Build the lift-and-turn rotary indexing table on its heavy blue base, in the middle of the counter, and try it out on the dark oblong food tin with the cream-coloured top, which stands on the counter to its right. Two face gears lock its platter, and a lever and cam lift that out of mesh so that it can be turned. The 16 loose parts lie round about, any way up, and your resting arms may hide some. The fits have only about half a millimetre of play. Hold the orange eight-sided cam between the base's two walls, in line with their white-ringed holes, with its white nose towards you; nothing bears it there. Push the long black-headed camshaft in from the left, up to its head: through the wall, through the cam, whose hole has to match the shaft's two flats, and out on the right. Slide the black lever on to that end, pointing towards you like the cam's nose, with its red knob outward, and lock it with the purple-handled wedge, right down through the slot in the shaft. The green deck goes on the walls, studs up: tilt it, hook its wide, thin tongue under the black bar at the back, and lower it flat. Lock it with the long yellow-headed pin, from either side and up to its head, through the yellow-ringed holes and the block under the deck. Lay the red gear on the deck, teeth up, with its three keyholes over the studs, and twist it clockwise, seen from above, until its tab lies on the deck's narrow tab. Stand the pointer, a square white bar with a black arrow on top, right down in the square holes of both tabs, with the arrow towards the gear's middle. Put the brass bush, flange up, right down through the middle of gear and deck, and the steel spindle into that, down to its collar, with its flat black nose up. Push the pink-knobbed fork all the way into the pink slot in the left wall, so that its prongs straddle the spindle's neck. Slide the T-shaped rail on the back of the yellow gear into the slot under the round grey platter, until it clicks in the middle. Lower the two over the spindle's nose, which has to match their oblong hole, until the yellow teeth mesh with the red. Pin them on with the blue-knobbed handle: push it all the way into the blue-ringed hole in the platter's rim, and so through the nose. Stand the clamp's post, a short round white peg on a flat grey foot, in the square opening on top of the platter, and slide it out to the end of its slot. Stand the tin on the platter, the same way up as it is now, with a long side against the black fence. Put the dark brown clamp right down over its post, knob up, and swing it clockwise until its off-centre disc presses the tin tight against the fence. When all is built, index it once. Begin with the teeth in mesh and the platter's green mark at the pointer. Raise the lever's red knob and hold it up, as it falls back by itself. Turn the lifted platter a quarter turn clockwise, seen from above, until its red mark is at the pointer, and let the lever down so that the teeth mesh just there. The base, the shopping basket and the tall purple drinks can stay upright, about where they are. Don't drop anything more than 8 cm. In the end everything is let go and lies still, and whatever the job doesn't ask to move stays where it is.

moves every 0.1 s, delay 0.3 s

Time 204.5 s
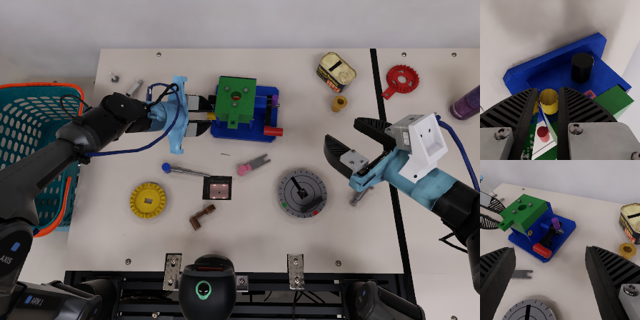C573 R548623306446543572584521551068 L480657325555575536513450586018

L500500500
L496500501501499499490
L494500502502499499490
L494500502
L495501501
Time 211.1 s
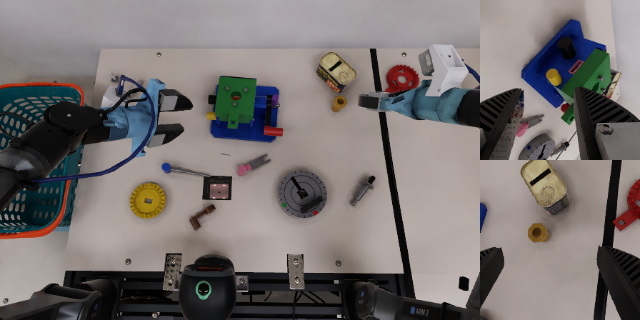C573 R580642333474580554596523512091 L467645318558571540544432559047

R535516528496513491500 L492496491509511504500
R528513522497510493500 L494498492506508503500
R528513522499510493500 L494497492507508503507
R530513525499511492500 L494497491508509504507
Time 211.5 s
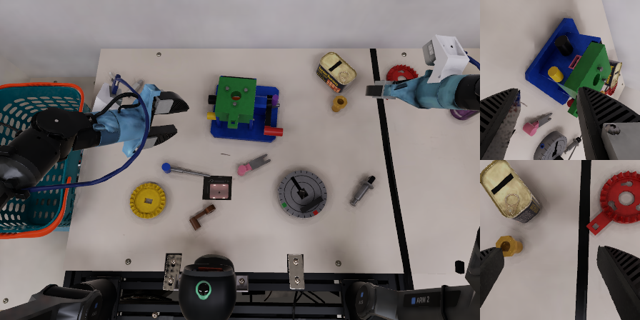C573 R588647340484584551598518502091 L464643316559570541551429547053

R535515529500513491500 L493496491510510505500
R528511523500510493500 L495498493507508503500
R529511523501510493500 L494498493508508503507
R530512525502511493500 L493497492508509504507
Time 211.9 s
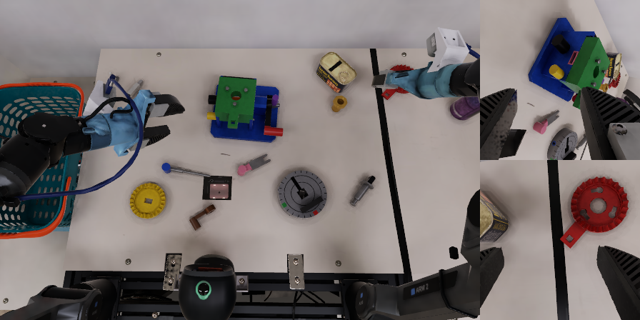C573 R596652347496587549599511490091 L462641315559568543558427535060

R534513530503513491500 L493496491510510505500
R528510523503510493500 L495497492507508503500
R517505514502505495500 L494496491510509505500
R509500507502502497500 L491494489514510506500
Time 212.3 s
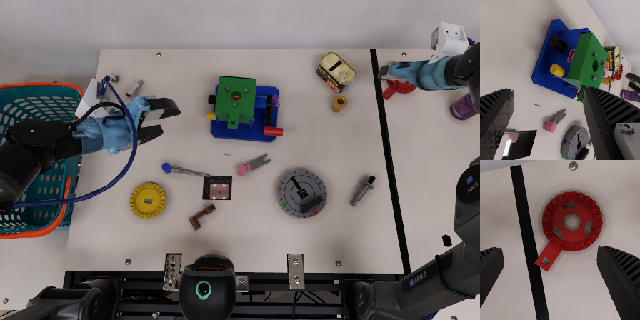C573 R604656353505587548598505480091 L460640314560567544563427525066

R505497506502501498500 L489492488517512508500
R504497505 L488491488519513509500
R504497505 L489491488519513509500
R504498504 L489491488519512510500
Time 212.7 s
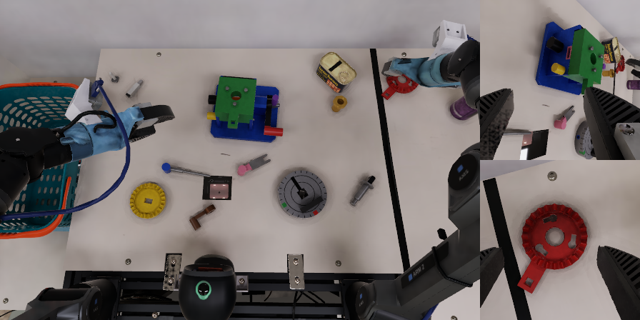C573 R610659357513587548596501472091 L456637312560564548570429506066

R503498504 L490491488519511510500
R502499503 L490491489520511511500
L490491489520510511500
L490491489519510511500
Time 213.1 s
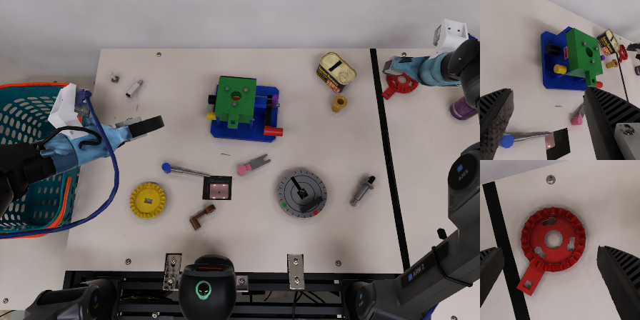C573 R610659358514586548596500471091 L451634310559559554577439482066

L494495492513507507500
L495495493512506507500
L495496493511505506500
L495495493511505507500
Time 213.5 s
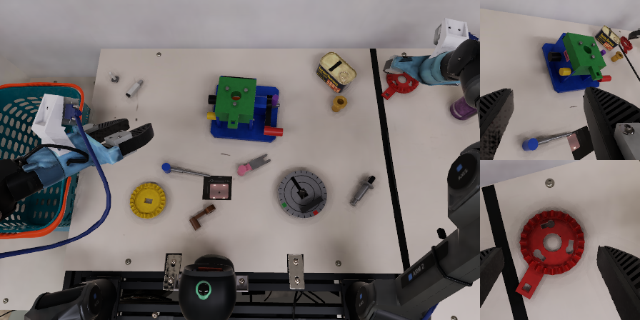C573 R611659358515586549596500471091 L447630307558554561581456462066

L498497494507504504500
L499497494507503504500
L498497494508503504500
L497497494509504505500
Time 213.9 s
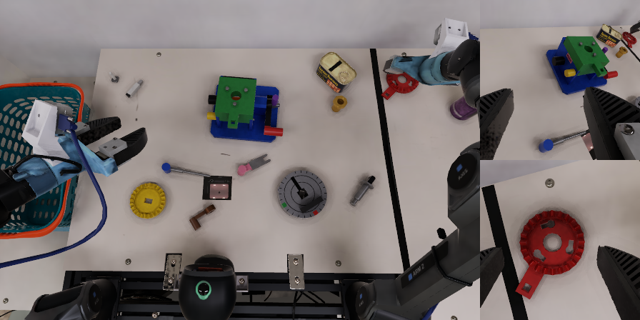C573 R611659358515586549596500471091 L444628306556551565583468454066

L497497494509504505500
L499498495506503503500
L501500496503502501500
L502501497
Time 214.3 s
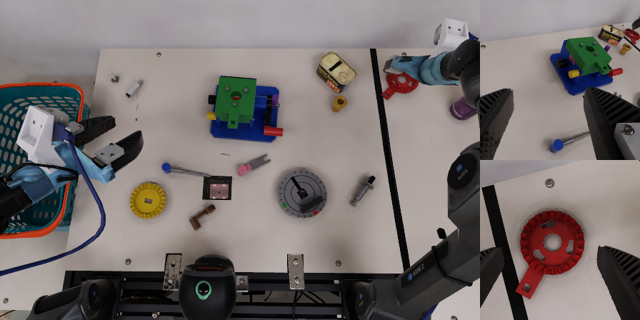C573 R611659358515586549596500471091 L442626305554548568583479449066

L503501498
L503501498
L503501498
L502501498
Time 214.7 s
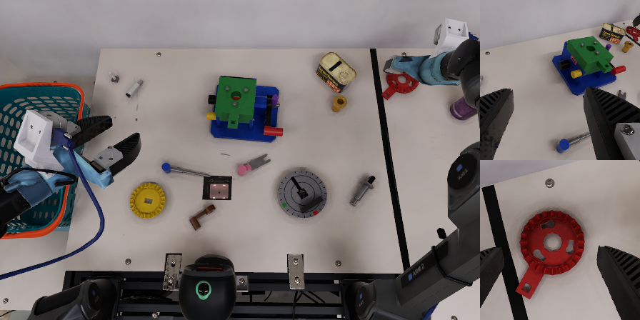C573 R611659358515586549596500471091 L442626305554547570583484447066

L502501498
hold
hold
hold
hold
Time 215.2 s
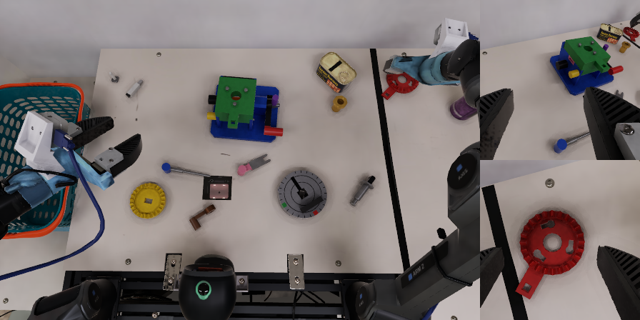C573 R611659358515586549596500471091 L442626304555547569582482446066

R502508504500499499500
R503514507
R503517509500498498500
R502515507
R502511507
R502508507
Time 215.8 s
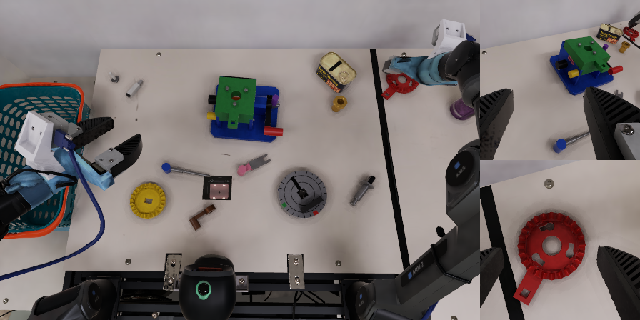C573 R611661359515586549596499471091 L442626304555547569582482446066

R502507506
R502507505
R502507505
R502507505
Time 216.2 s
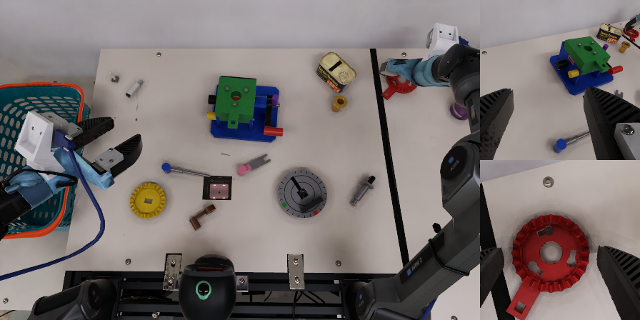C573 R612665361515586549596499472091 L442626304555547569582482446066

R501505504
R501502502
R500500501500500500500
hold
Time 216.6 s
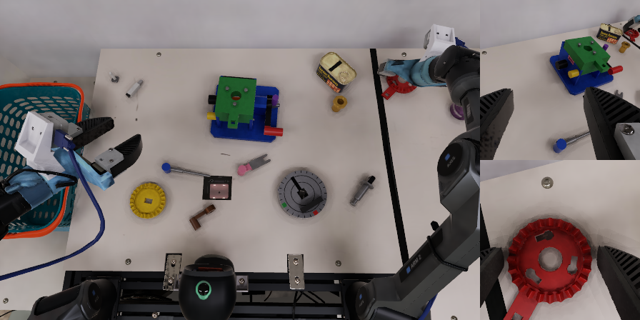C573 R612668363516586549596499472091 L442626304555547569582482446066

hold
hold
hold
R500500499500500501460
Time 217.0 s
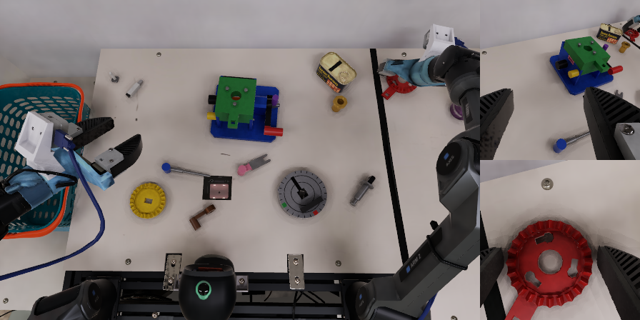C573 R612669363516586549596499472091 L442626304555547569582482446066

R500500499500500501460
R500500500500500500460
R500500499500500500460
R500500500500500500460
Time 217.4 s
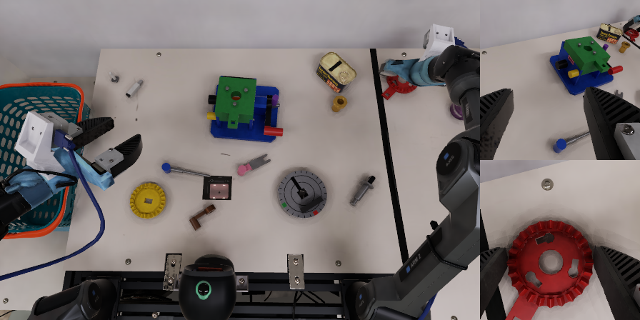C573 R612669363516586549596499472083 L442626304555547569582482446066

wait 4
R497481495500497500490
R495463490500494501490
R485455483499488501490
R479455479499484500490
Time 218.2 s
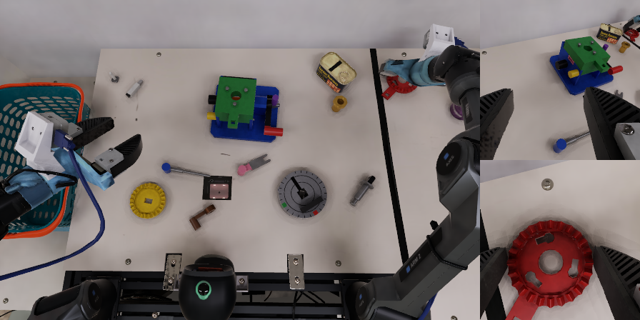C573 R612668363515586549596499472083 L442626304555547569582482446066

R474467476499480500490
R471479474499478500490
R470490472498477501490
R470494471499477501490
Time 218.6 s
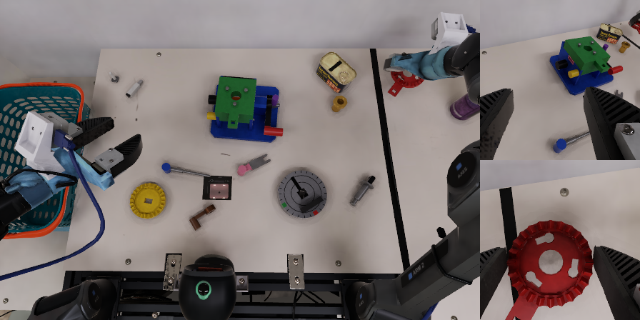C573 R607655360509585551599498486083 L442626304555547569582482446066

R469497471499477501490
R469497471499476500490
R469497471499476500490
R469497471499476501490
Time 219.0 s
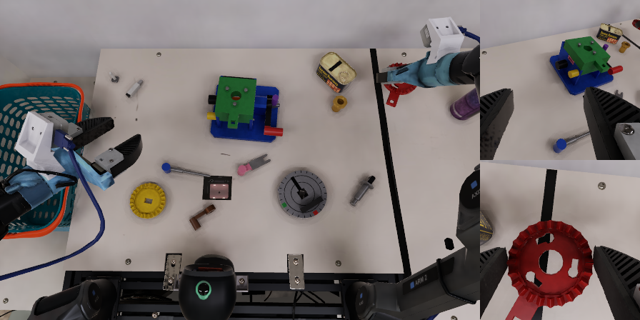C573 R597651352495586551599499512083 L442626304555547569582482446066

R469498470499476501490
R468498470499476501490
R467499470499476501490
R467498470499476502490
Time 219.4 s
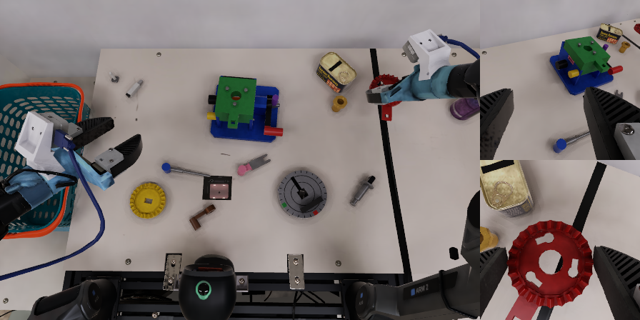C573 R588651345484586548594498535083 L442626304555547569582482446066

R466498470499476502490
R465498469499476502490
R464501469499475501490
R463503469498475501490
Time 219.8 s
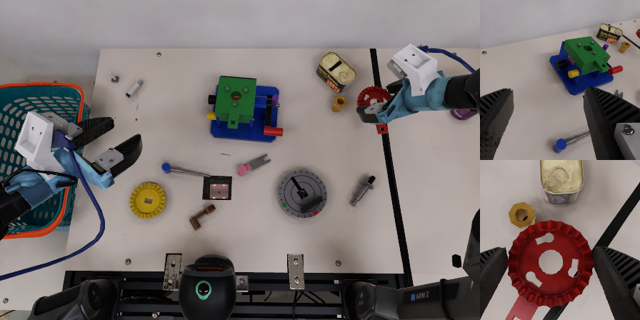C573 R577650336471586542580498560083 L442626304555547569582482446066

R464512469498476502490
R467518471498478502490
R474517477499483502490
R480517483499487502490
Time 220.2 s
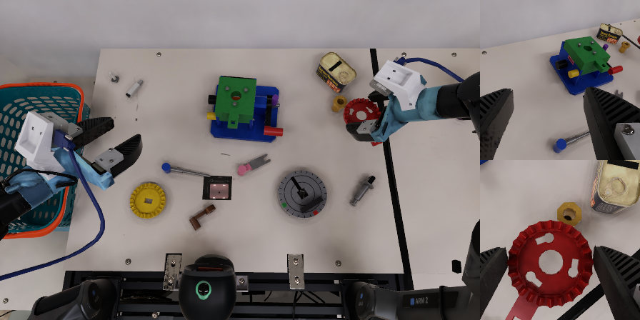C573 R568650329463586534564497577083 L442626304555547569582482446066

R485517487499491502490
R488518490499493501490
R490517491499495501490
R491515493499496501490
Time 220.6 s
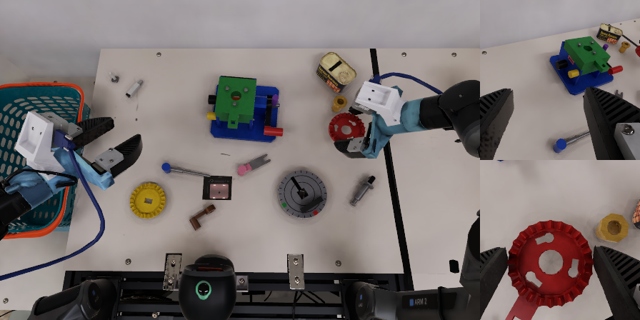C573 R559656321456586524545498589083 L442626304555547569582482446066

R493512494499497502490
R492511493498497502490
R493511493498497502490
R493511493498497501490
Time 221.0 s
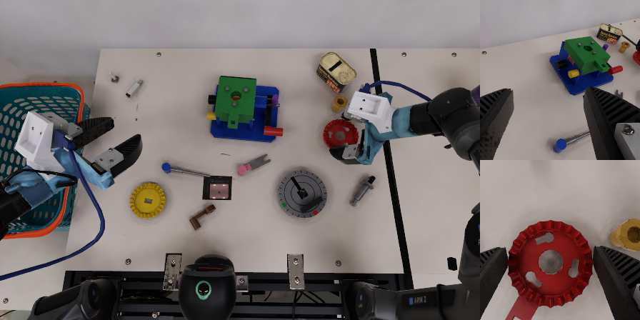C573 R557660319455587522540498592083 L442626304555547569582482446066

R493510493499498501490
R494508495
R495505496
R495503496
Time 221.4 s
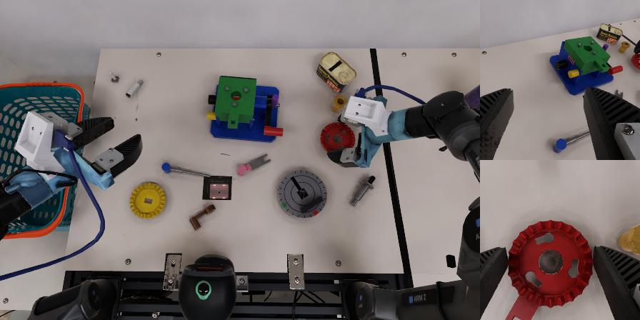C573 R555663318454587520536498593083 L442626304555547569582482446066

R495503496
R496503496
R496502496
R497502497
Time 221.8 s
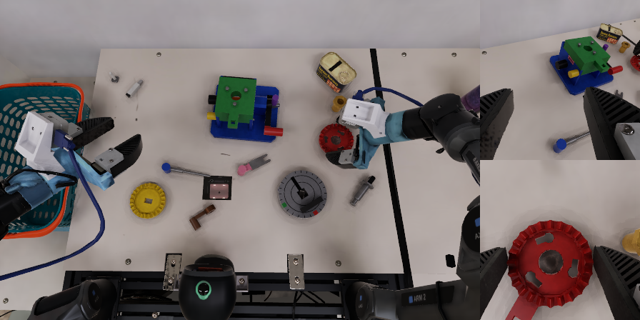C573 R555664318454587520536497593083 L442626304555547569582482446066

R497502497
R498501498
hold
hold
